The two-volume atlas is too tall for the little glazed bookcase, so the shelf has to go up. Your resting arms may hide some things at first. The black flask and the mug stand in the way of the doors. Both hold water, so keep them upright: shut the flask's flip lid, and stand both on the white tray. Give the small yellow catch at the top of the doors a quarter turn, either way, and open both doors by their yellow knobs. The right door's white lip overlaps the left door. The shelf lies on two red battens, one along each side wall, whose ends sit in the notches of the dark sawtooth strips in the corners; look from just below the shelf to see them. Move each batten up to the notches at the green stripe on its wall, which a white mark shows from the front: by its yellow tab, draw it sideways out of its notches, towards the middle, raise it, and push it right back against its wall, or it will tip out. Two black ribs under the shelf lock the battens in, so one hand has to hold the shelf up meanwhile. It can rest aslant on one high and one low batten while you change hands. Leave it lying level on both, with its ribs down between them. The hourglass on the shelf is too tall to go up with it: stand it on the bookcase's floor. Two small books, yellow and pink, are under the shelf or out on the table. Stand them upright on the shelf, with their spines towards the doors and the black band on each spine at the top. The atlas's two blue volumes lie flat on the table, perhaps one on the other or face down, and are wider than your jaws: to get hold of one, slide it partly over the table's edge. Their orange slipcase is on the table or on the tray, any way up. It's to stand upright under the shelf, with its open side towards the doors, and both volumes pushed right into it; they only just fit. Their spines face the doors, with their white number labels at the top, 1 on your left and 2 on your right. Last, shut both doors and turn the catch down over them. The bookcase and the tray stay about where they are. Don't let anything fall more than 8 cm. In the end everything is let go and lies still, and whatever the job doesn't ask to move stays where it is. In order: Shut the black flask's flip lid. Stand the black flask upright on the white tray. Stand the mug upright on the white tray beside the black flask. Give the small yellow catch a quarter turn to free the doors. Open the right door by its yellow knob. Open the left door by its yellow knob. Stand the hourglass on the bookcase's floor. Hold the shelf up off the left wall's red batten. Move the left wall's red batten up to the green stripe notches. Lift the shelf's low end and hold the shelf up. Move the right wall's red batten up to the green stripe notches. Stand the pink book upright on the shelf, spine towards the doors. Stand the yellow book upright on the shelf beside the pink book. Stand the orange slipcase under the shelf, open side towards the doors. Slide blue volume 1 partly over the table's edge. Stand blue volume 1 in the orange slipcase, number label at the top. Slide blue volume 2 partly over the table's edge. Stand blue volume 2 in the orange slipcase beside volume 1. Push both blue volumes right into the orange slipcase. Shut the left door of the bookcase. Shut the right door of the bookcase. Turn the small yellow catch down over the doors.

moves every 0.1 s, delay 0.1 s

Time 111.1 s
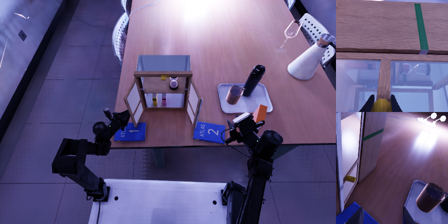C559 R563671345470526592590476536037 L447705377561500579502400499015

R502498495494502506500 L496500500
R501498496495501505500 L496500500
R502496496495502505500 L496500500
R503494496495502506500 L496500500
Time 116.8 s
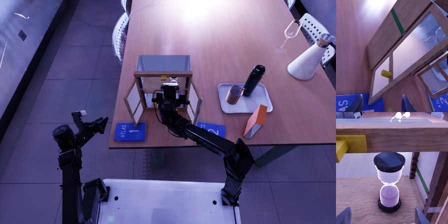C559 R499674389512516598599499488061 L422680353548528583581450471038

R505491499503502501500 L491485487505502520500
R505495499 L491486487505503520500
R504495499 L493488487504503518500
R504495499 L495490489503503515500
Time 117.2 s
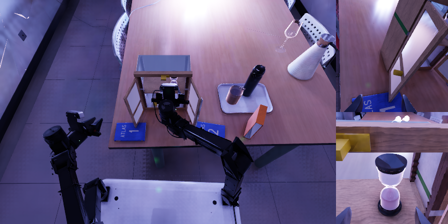C559 R499674390513514598599498488061 L417673349540532586591475467038

R504495498 L497491491503503512500
R504495498 L499495494502502507500
R504495499 L500496495501502506500
R504494499 L499495495501502506500
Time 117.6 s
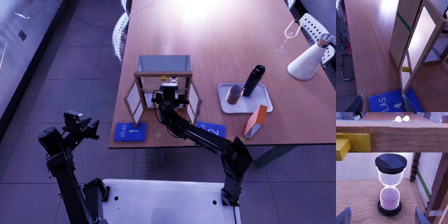C559 R499674390513514598599498488061 L415670346536534587593489465038

R504495498 L498494495502502506500
R504495498 L499495495502502506500
R504495499 L499494494501502506500
R504494499 L499495495501502505500
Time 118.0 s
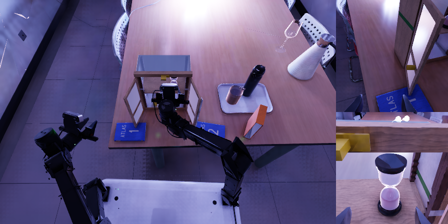C559 R499674390513514598599498488061 L413668345533535588594499465038

R504495498 L501497497
R504495498 L503500498
R504495499 L503499499
R504494499 L503499499
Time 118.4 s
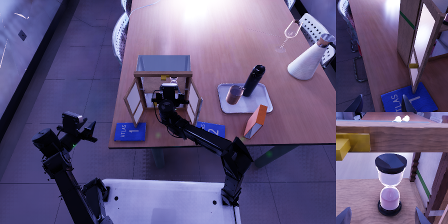C559 R499674390513514598599498488061 L412667344532535588593503464038

R504494498 L502500499
R504495498 L502499499
R504495499 L503499499
R504494499 L503499499
R504494498 L503499499
R504495498 L502499499
R504495499 L502499499
R504495499 L502499499
R504494498 L503500499
R504495498 L503500500
R504495499 L503499500
R504495499
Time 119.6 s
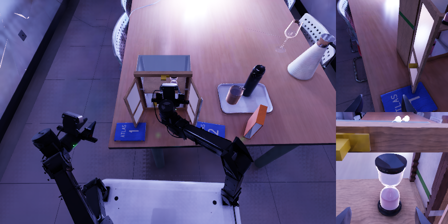C559 R499674390513514598599498487061 L413667344533535588593503464038

R504495498
R504494498
R504495499
R504495499
R504495498
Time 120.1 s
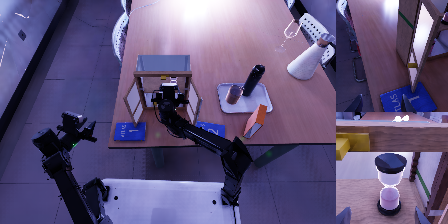C559 R499674390513514598599498487061 L413667344533535587593503463038

R504495498
R504495499
R504494499
R504494498
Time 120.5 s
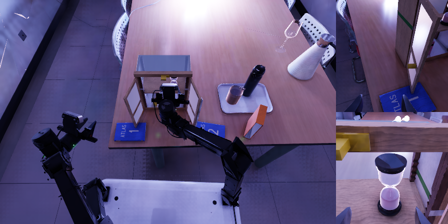C559 R499674390513514598599498487061 L413667344534535587593503463038

R504495498502502501495
R504495499502502501495
R504494499501502501490
R504495499501502501490
R504495498501502501490
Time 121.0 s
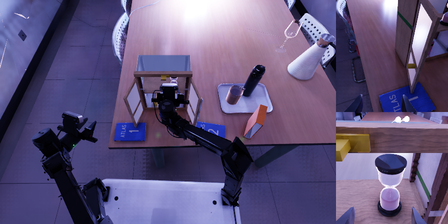C559 R499674390513513598599498488052 L413667344534535587593502463038

R504495498501502501490
R504495499501502501490
R504495499501502501490
R504495498501502501490
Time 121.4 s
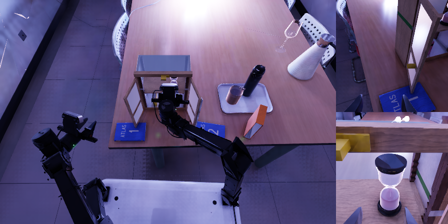C559 R499674390513513598599498488037 L413667344534535587593502463038

R504495498501502501490
R504495499501502501490
R504495499501502501490
R504495499501502501490
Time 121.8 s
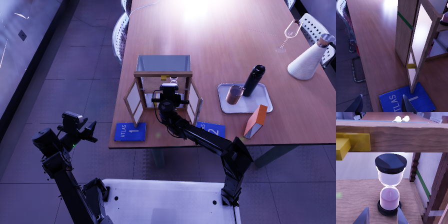C559 R499674390513513598599497488025 L413667344534535587593502463038

R504495499502502502490
R504494498502502502491
R503495498501502501493
R503496499501501501495
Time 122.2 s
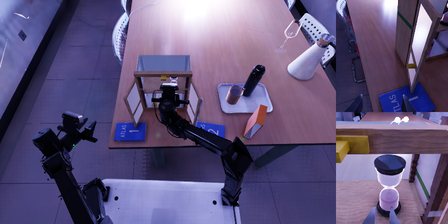C559 R499674390513513598599498487009 L413667344534535587593502463038

R503497499501501501495
R502497499501501501496
R502496499
R502496499
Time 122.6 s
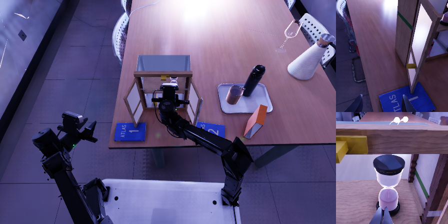C559 R499674390514513598599498486000 L413667344534535587593502463038

R502497499
R502496499501501501505
R502496499
R502496499
R502497499
R503497499
R502497499
R502497499
R502497499
R502497500
R502497499
R502497499
R502497499
R502498499
R502498500
R502498500
R501498500
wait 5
R501499499500500501540
R501499499500500501540
R500500500500500500540
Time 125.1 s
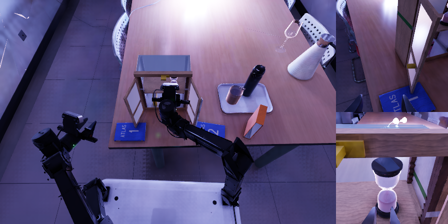C559 R500673389514512598599499486021 L413667344534535587593502463038

R500502500500500499531
R500502500500500499518
R500502500500500499507
R500503500
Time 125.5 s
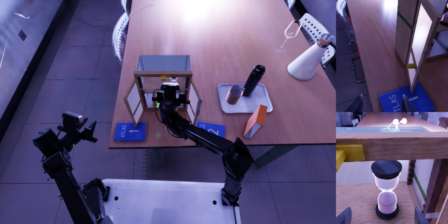C559 R500672389514512598599500486060 L413667344534535587593502463038

R500503500
R500503500
R500503500
R500504500
R500503500
R500503500
R500503500
R500503500
R500503500
R500503500
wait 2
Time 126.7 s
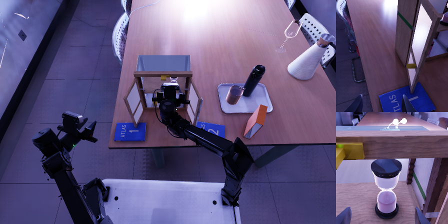C559 R500672389514512598599499486061 L413667344534535587593502463038

hold
R500502508
R501502515
R502501523
R501500525
R499501519
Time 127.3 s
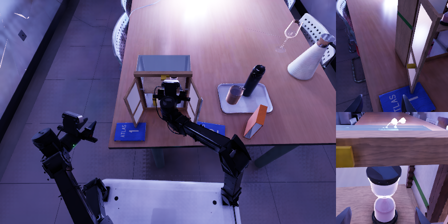C559 R501674396516512598599499484061 L413667344534535587593502463038

R499501516
R498499515
R499499514
R499500511
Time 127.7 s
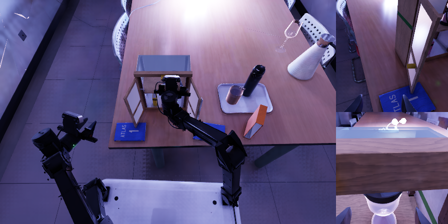C559 R502674401515512598599499485061 L413667344534535587593502463038

R498501509
R498501506
R498501506
R499500507
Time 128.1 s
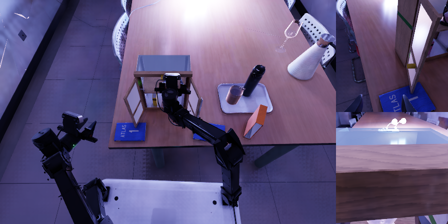C559 R502675405515512598599499485061 L413667344534535587593502463038

R499500508
R499500507
R498500504
R498500501
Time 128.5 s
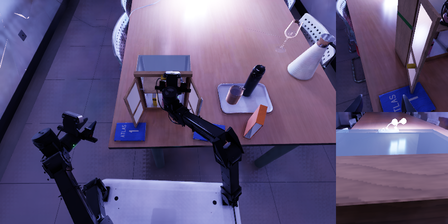C559 R503675407515512598599499485061 L413667344534535587593502463038

R498500500500499500495
R498500500500499500495
R498500501500499500490
R498500501500499500490
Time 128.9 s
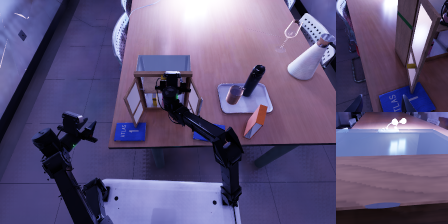C559 R503675408515512598599499485056 L413667344534535587593502463038

R498500501500499500490
R498499500500499500490
R498499500500499500490
R499499500500499500490
